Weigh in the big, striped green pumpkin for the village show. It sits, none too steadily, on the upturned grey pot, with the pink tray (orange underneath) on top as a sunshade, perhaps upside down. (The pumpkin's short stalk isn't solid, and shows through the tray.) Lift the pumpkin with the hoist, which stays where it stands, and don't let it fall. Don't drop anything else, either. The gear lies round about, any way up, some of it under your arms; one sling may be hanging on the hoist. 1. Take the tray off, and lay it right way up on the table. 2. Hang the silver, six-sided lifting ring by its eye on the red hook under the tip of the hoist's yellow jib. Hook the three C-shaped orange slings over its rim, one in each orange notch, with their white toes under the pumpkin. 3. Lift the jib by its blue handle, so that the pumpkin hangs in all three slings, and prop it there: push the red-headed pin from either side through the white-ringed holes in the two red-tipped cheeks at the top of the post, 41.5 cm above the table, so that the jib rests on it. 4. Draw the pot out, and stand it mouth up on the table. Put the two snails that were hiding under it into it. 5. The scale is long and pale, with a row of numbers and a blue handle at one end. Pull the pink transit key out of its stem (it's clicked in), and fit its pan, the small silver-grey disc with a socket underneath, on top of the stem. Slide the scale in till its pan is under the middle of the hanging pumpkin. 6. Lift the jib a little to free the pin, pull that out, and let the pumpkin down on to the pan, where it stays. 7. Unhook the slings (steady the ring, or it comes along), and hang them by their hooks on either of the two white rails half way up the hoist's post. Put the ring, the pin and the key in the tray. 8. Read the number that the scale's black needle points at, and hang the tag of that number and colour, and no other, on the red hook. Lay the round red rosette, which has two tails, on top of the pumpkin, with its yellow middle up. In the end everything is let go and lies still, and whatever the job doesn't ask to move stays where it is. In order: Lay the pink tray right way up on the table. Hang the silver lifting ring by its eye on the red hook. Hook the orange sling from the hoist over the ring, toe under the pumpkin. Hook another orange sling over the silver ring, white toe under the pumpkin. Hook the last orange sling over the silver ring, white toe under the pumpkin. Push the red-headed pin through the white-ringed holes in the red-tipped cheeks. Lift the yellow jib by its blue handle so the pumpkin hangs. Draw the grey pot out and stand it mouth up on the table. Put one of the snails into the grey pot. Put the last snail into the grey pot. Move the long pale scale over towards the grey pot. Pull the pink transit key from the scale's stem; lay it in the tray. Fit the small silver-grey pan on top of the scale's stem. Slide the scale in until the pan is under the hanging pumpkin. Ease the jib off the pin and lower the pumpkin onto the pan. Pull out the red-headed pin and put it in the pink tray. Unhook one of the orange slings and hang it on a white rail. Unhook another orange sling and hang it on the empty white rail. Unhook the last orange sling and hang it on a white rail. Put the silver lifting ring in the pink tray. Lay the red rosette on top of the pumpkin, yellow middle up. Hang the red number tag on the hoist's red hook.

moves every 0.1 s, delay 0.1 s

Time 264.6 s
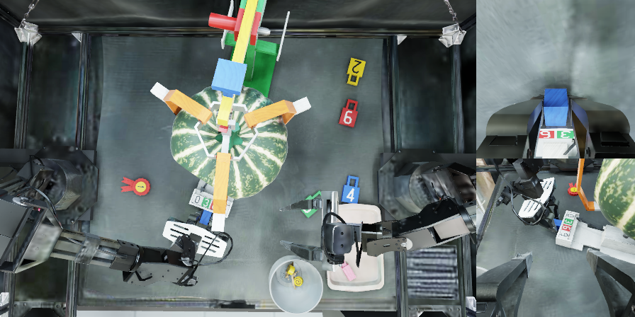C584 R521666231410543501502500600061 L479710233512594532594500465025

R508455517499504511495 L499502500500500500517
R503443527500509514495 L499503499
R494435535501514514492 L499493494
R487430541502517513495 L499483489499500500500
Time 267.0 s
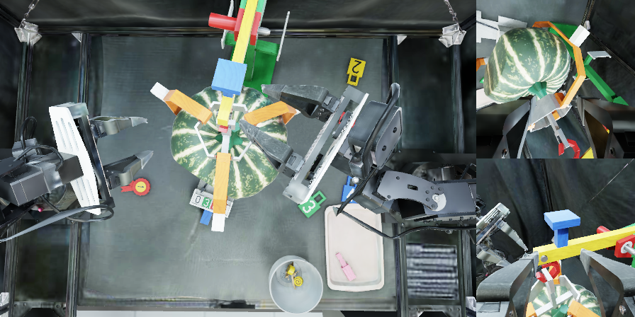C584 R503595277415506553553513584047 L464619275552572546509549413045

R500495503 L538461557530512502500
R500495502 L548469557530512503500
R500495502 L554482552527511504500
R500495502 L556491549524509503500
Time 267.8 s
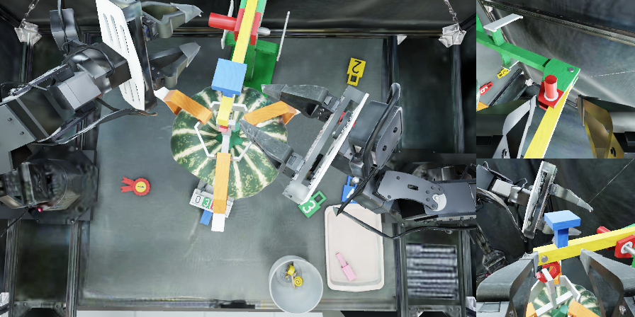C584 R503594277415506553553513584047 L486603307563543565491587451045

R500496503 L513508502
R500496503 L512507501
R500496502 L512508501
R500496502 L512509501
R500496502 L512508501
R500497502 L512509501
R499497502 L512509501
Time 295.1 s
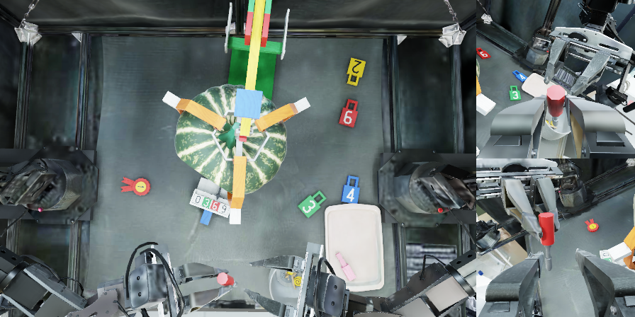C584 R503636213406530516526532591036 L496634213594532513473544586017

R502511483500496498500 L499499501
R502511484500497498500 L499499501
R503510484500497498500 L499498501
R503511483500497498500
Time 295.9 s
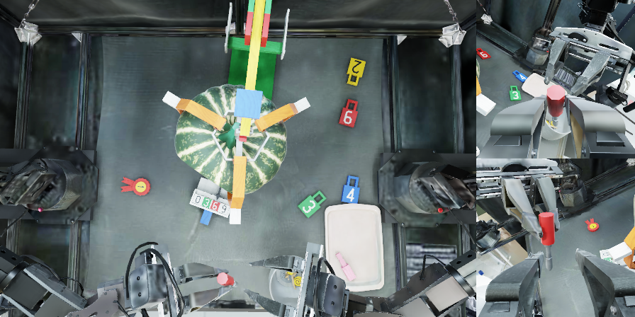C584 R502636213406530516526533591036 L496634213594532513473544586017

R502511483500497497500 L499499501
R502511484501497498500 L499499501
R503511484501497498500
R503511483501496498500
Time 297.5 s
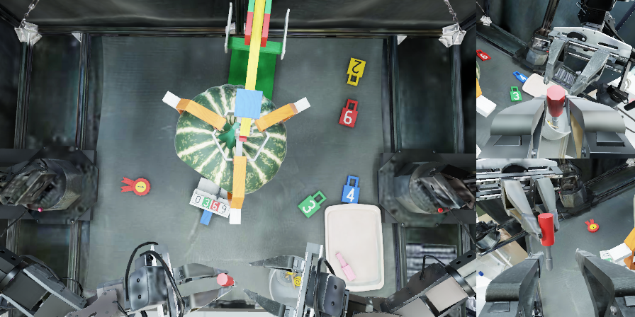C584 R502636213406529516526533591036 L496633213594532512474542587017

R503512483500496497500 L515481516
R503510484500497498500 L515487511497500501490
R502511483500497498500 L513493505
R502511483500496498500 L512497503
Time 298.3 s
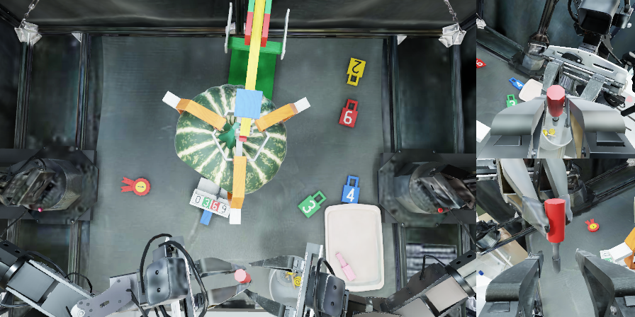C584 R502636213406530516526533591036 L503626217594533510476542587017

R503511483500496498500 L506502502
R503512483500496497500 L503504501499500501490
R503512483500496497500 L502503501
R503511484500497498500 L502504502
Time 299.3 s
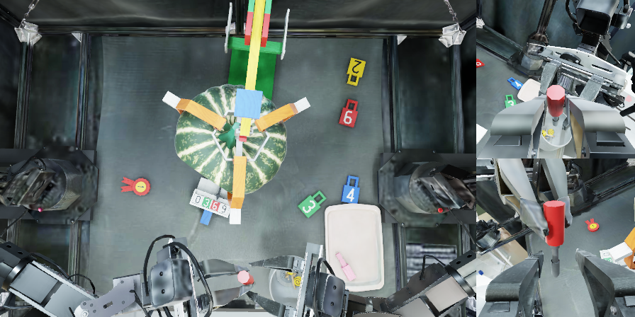C584 R502636213406530516526532591036 L504626216594533509476542587017

R503511484500497498500 L502502502
R503511483500496498500 L502502502
R503512483500496497500 L502502502
R503512483500496497500 L503503502
R503511484500497498500 L503502502
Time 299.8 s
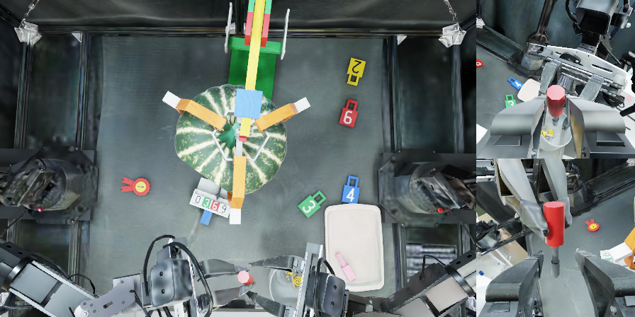C584 R502636213406530516526533591036 L504626216594533509476542587017

R503511484501497498500 L502502503
R503510484501496498500 L502502503
R503511483500496498500 L502502503
R503511483500496498500 L502502502
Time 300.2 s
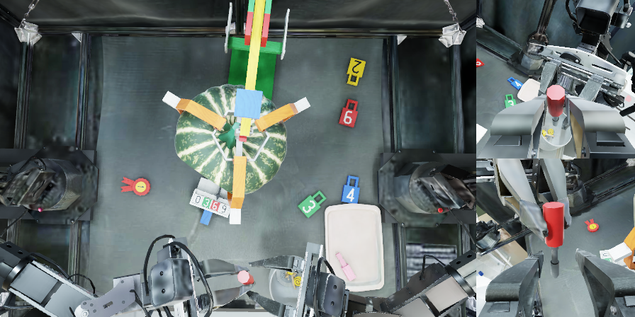C584 R502636213406530516526533591036 L504626216594534509476543587017

R503512483501496497500 L502502503
R503512483501496497500 L502502502
R503512484500497497500 L502502501
R503511483500496498500
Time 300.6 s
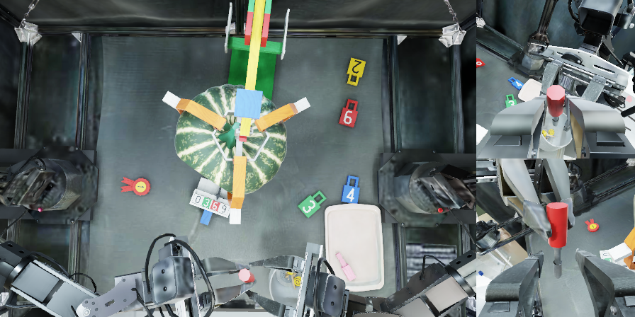C584 R502636213406530516526533591036 L505627217594534510476543587017

R503510483500496498500
R503511483501496498500
R503511484500497497500
R503511483500496498500
R503511483500496498500
R503511483501496498500
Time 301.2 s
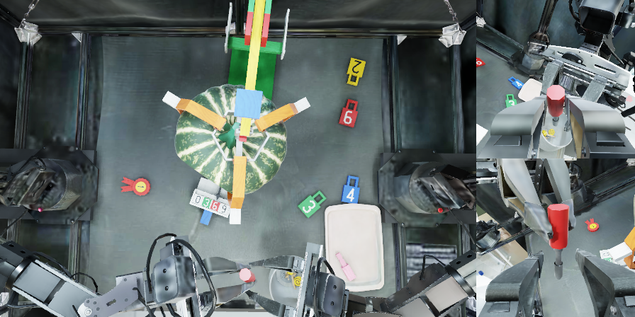C584 R502636213406530516526533591036 L505627217594534510475543587017

R503511484501496498500
R503512484500497497500
R503512484500497497500
R503511483500496498500
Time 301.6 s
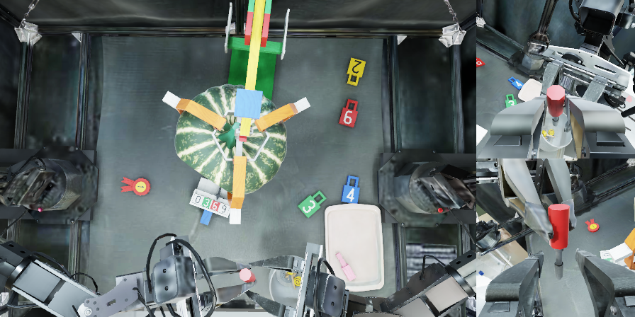C584 R502636213406530516526533591036 L505627217594534510475543587017

R503510483500496498500
R503511483501496498500
R503511484500497497500
R503511484500497498500
R503512483500496497500
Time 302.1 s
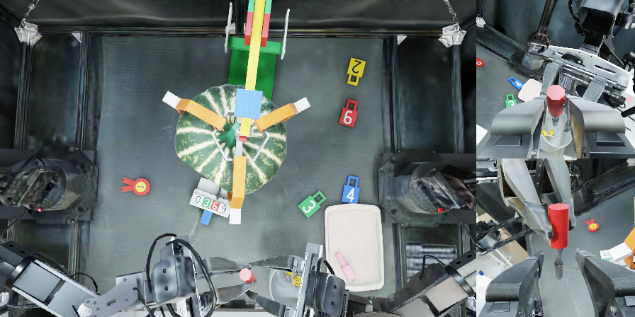C584 R502636213406530516526533591036 L505627217594534510475543587017

R503511483501496498500
R503511483500496498464
R503511484501496498464
R503512483500496497478
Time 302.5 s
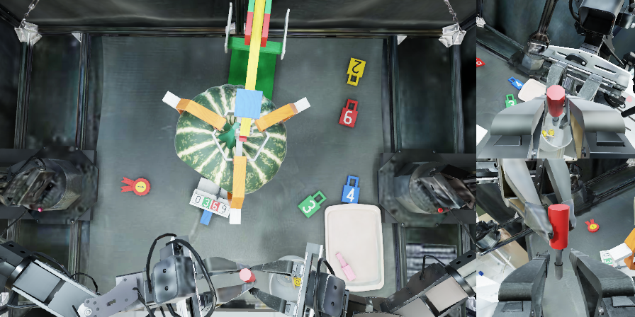C584 R502636213406529516526533591022 L505627217594534510475543587017

R503512484500497497494
R503512484500497497494
R503512484500497497494
R503511484500497497494
R503512484500497497494
R503511484501497498494
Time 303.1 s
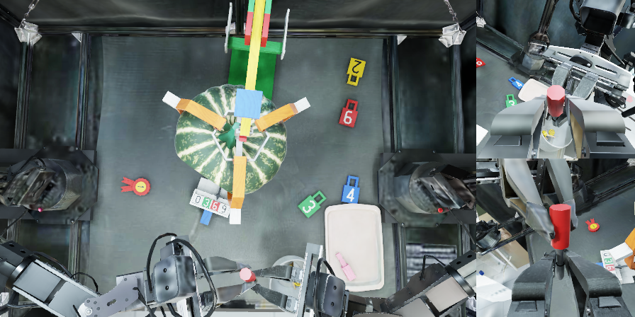C584 R502636213406530516526533591006 L505627217594534510475543587017

R503511484500497498494
R503511484500496498494
R503511484501496498494
R503511484501496498494
R503512484501497498494
R503512484501497497494
R503512484500497498494
R503511483500496498494
R503512484501496498494
R503512484501496498494
R503512484501496498494
R503511484501496498494
R503512485501497497494
R503512485501497497494 L500500500500500500518
R503512484500497498494 L500500500500500500518
R503511484500496498494 L499500500500500500513
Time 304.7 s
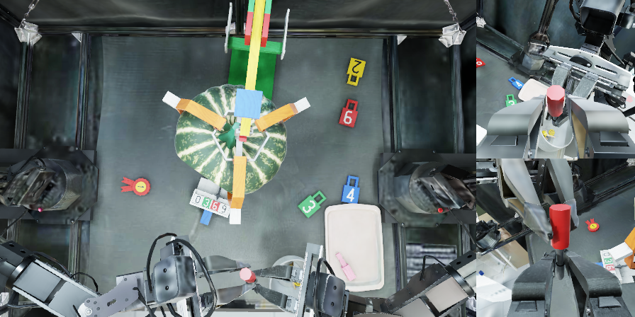C584 R502636213406530516526533591006 L505627217594534510475543587026

R503512484501496498494
R503512483501496497494
R503513484501496497494
R503512484500496497494
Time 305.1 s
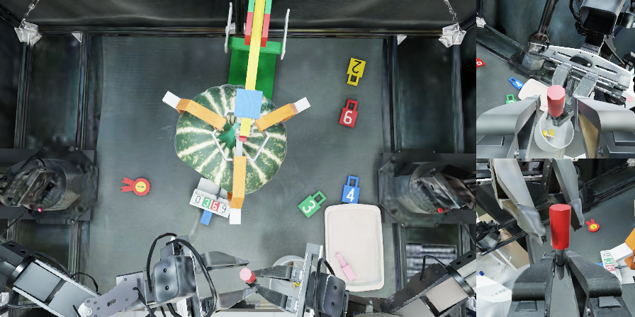C584 R502636213406530516526533591006 L505627217594534510475543587034

R503512484501497498494 L488497499
R503511485501497498494 L478495497500500501500
R503512484501496498494 L474493496
R503512483500496497494 L482497497
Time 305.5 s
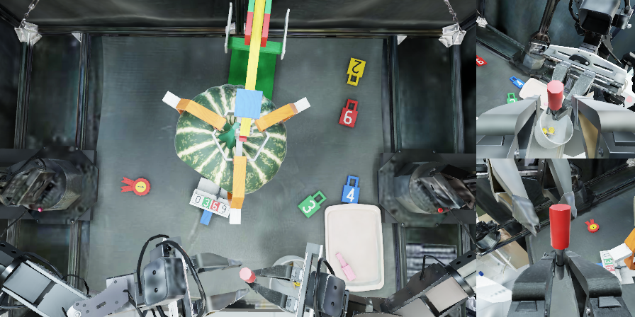C584 R502635213406529516526533591006 L501625216593534510475543587034

R503512484500496497494 L486499500
R503512484500497497494 L486499500
R503511484501497498494 L486498500
R503511484501496498494 L487498498
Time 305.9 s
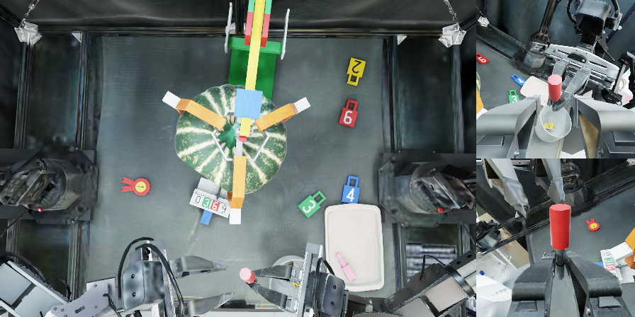C584 R502636213406530516526533591006 L496624216593534510475544586034

R503511483501496498494 L489500499
R503513483501496497494 L491501500
R503512484500496497494 L491501500
R503512483500496497494 L495500501
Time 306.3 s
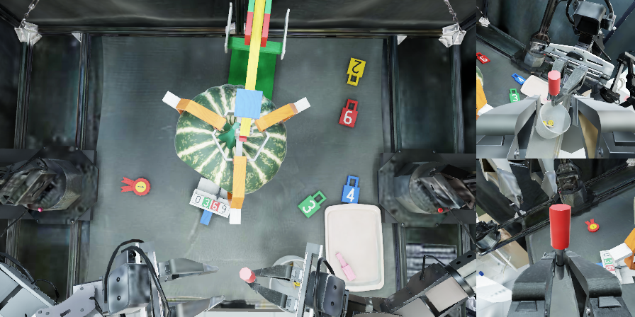C584 R502636213406530516526533591006 L493622215594534510475544586034

R503511484501497498494 L499499502
R503511484501497498494 L501500502
R503511484501496498494
R503512483500496498494 L501500502
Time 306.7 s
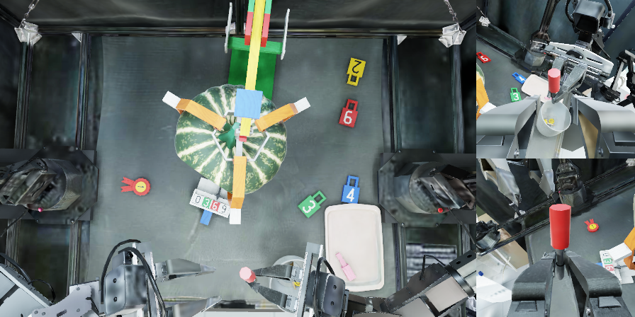C584 R502636213406530516526533591006 L492622215593535509475543587034

R503512483501496497494 L501498501
R504512483501496497494 L501498502
R503512483500496498494 L501498502
R503511483500496498494
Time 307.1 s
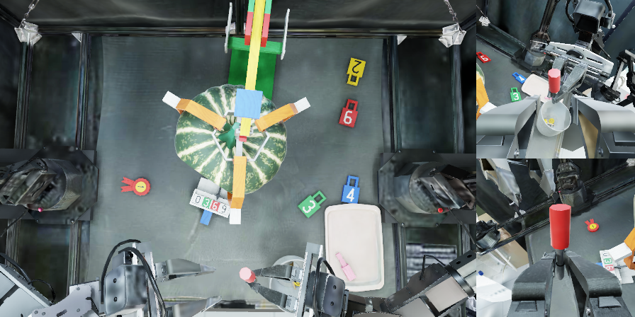C584 R502636213406530516526533591006 L492622215593535509475543587034

R503512483500496497494 L501499502
R504512484500497497494 L501499501
R503512484501497498494 L501498501
R503511483501496498494 L501499501
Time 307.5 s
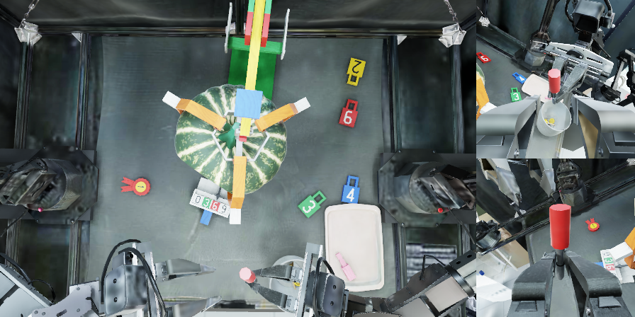C584 R502636213406530516526533591006 L492622215593535509475543587034

R503511483501496498494
R504512483500496497494 L501499501
R503512483500496497494 L501499501
R520528476497496493494 L501499501
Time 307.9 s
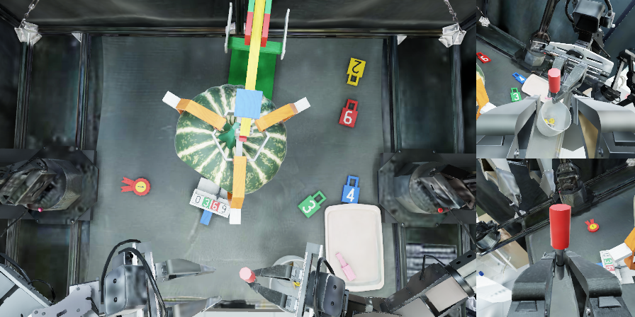C584 R502636213406530516526533591006 L492622215593535509475543587034

R536544470494496489494
R552552471487499485494
R561551478481503483494
R568550482475508479494
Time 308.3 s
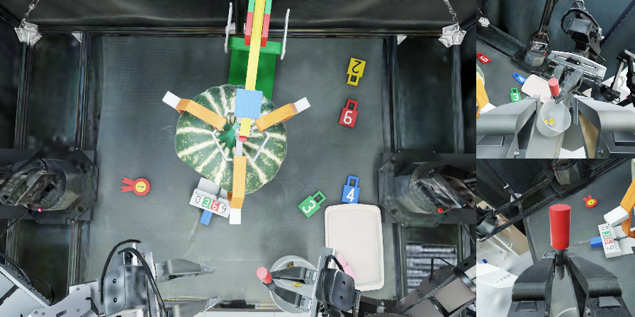C584 R513646209410541514532540586006 L492622215593535509475543587034

R572551481472509477494
R574553479473511474494
R574555480475511472494
R575557483479513470494
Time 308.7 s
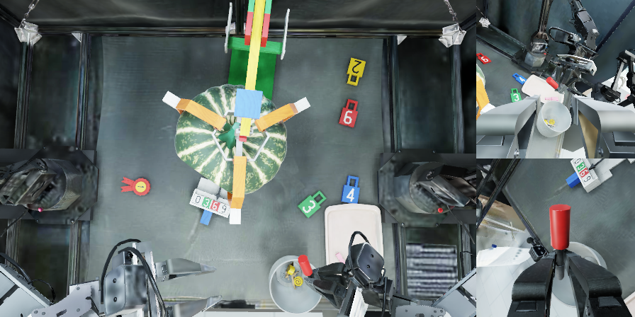C584 R535660206425566508556556561006 L492622215593534510475543587034

R575558487483514470494
R576559489488515469494
R576559491491515468494
R576558492494517467494
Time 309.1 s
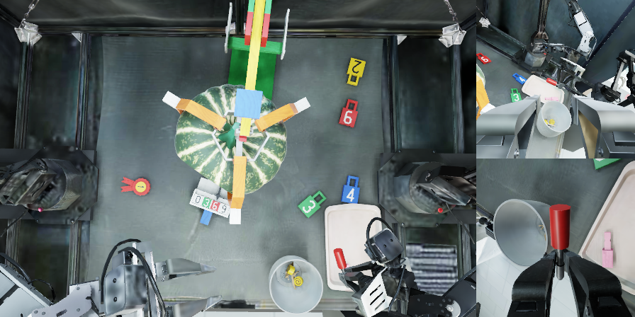C584 R558677204452588503584544532006 L492622215593534510475543587034

R577558492497517466494
R571554489498516469494
R564551486499515471494
R545547489500509480494
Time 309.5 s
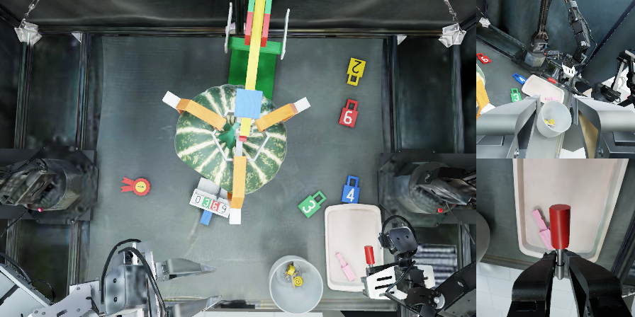C584 R579693200487599501599513508006 L492622215593534510475543587034

R530543494501504488494
R518528497501501494494
R513516498502500497494
R511510500502499497494
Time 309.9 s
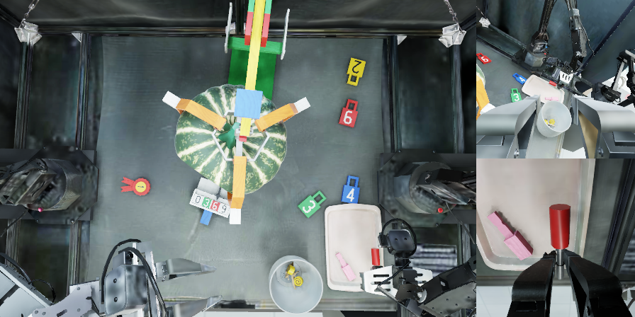C584 R585702197498600499600502500006 L492622215593535510475543587034

R512510501503499497494
R513509500503498497494
R512509501503498497494
R512509501503498497494
R512509501503498497494
R512509501503498497494
R512509501503498497494
R512509501503498497494
R512509501503498497494
R512509501503498497494
R510506500502498498494
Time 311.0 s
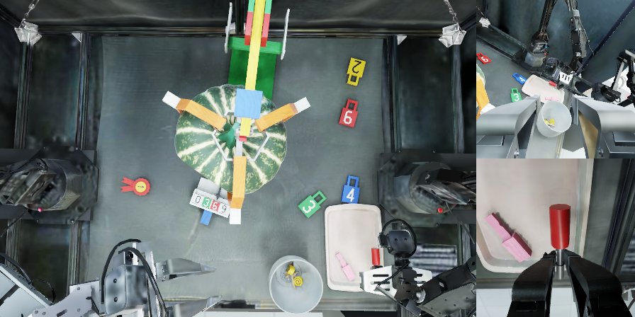C584 R586703197499600500600501499006 L492622215593535510475542587034

R509506500
R509506500
R509506501
R509506501
R509506500
R509506500
R509506500
R509506500
R509506501
R506505501
R504503501
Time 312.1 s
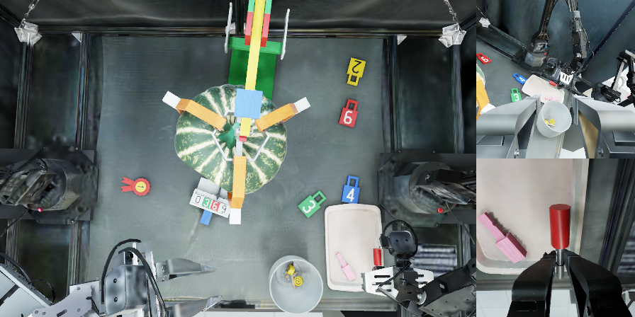C584 R587704197500600501600500501006 L492622215593535510475542587034

R503503502
R503502502
R503502502
R503502502
R503502502
R503502502
R503502501
R502502501
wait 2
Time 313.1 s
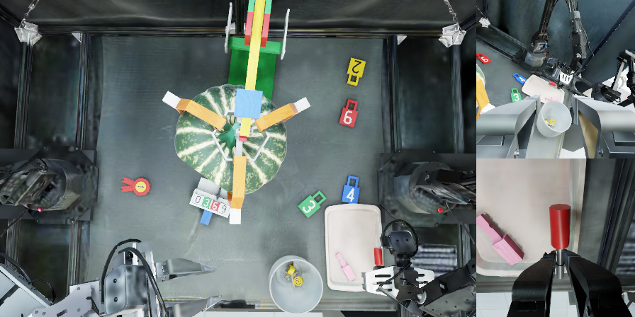C584 R588704197500600501600500501006 L492622215593535510475542587034

hold
R495505502499501501494
R491510504498503501494
R491513503498503501494
R493513503
R497512501
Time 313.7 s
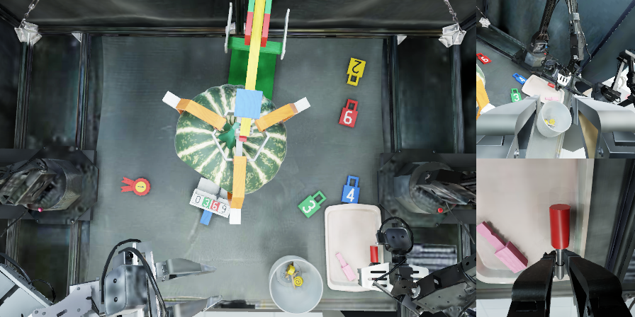C584 R586708198500600500600500499006 L492622215593534510475542587034

R498511501
R499507501500500500514
R498503501500500500514
R498501501500501500510
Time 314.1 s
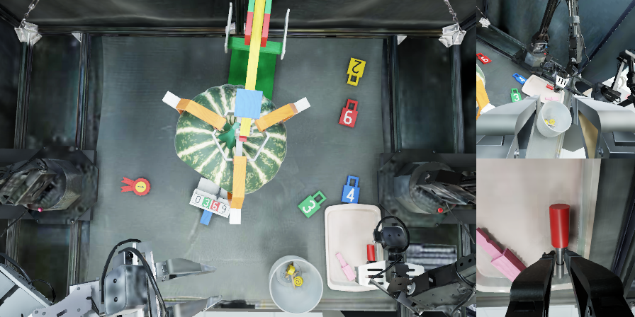C584 R586711198499600499600501498013 L492622215593534510475542587034

R498501501
R498501501
hold
R497486499499500501500
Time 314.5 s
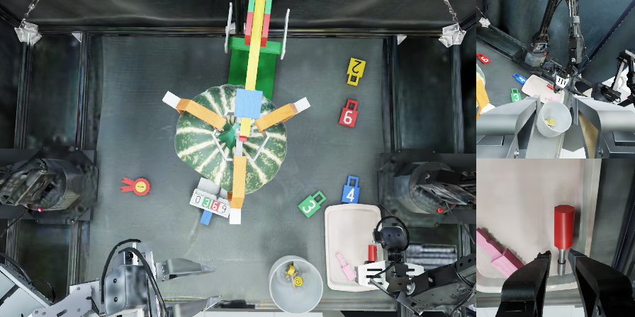C584 R586711198499600500600501498018 L492622215593534510475542587034

R496471497
R496461495
R496459495
R497474498
